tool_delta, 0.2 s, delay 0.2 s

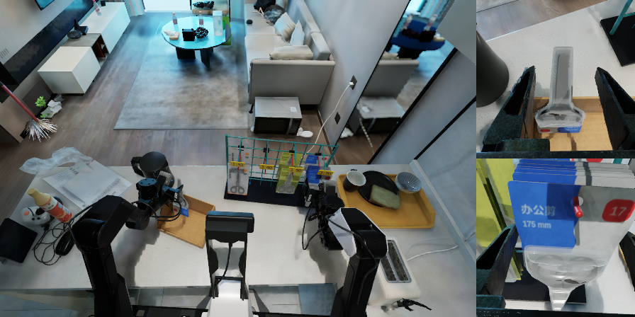R 326 781 491, 11 18 98, 99 0 -11, 83. L -244 833 514, 32 47 83, 93 1 -36, 48. Camera 1051, 1 79 62, 100 -1 0

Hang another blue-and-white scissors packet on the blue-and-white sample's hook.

R502500513500500501459 L501500507500499498499
